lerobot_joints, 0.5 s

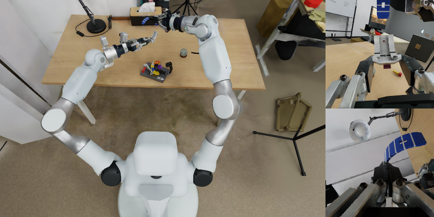R joints -100 -75 76 40 -96 -29 49, 673 42 332, 47 86 -19, -31 -4 -95, 3. L joints 107 45 -88 -75 -137 23 33, 642 57 230, 48 -88 0, -82 -45 34, 38. Camera -131 -18 877, 48 -1 -88, 0 -100 1
{"right_j1.pos": -100.1, "right_j2.pos": -75.2, "right_j3.pos": 76.4, "right_j4.pos": 40.1, "right_j5.pos": -96.2, "right_j6.pos": -28.9, "right_j7.pos": 48.7, "right_grip.pos": 3, "left_j1.pos": 106.5, "left_j2.pos": 45.1, "left_j3.pos": -88.0, "left_j4.pos": -74.7, "left_j5.pos": -136.8, "left_j6.pos": 22.6, "left_j7.pos": 33.2, "left_grip.pos": 38}

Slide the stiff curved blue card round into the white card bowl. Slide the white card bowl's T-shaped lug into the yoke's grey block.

{"right_j1.pos": -101.1, "right_j2.pos": -79.6, "right_j3.pos": 78.3, "right_j4.pos": 32.5, "right_j5.pos": -100.3, "right_j6.pos": -29.4, "right_j7.pos": 56.6, "right_grip.pos": 0, "left_j1.pos": 105.3, "left_j2.pos": 45.7, "left_j3.pos": -85.9, "left_j4.pos": -74.7, "left_j5.pos": -137.8, "left_j6.pos": 21.9, "left_j7.pos": 34.0, "left_grip.pos": 27}
